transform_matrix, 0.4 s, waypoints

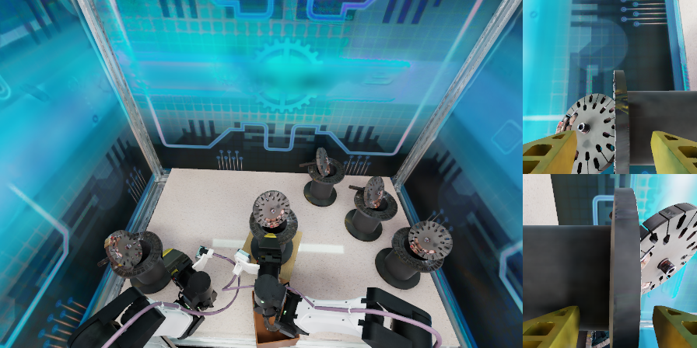R 292 24 224, 100 -5 -2, 2 4 100, 46. L 251 335 166, 63 78 0, -1 1 -100, 52. Camera -59 43 895, 68 3 -73, 5 -100 1
right matrix: 0.045 0.023 0.999 0.292 0.998 0.038 -0.046 0.024 -0.039 0.999 -0.021 0.224; gripper: 0.046
left matrix: 0.778 -0.010 0.628 0.251 -0.628 0.009 0.778 0.335 -0.013 -1.000 0.001 0.166; gripper: 0.052

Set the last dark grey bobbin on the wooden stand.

right matrix: 0.046 0.015 0.999 0.294 0.999 0.020 -0.047 0.024 -0.021 1.000 -0.015 0.227; gripper: 0.044
left gripper: 0.053
